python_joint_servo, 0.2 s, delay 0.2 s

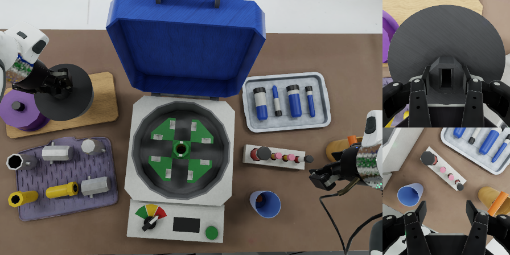R joints 50 -24 -34 -122 -14 102 -11, 447 -318 273, 0 0 -100, 56 -83 0, 67. L joints 3 18 -12 -89 0 107 -15, 652 360 189, -1 -6 -100, 18 -98 6, 45. Camera 444 9 851, 16 -2 -99, 0 -100 2
right.servo_j([0.878, -0.415, -0.587, -2.130, -0.238, 1.777, -0.198])
right.gripper.move(0.067)
left.servo_j([0.054, 0.311, -0.201, -1.549, -0.001, 1.864, -0.260])
left.gripper.move(0.045)

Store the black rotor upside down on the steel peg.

right.servo_j([0.879, -0.410, -0.590, -2.130, -0.238, 1.779, -0.199])
left.servo_j([0.019, 0.389, -0.187, -1.511, 0.070, 1.907, -0.304])
left.gripper.move(0.005)
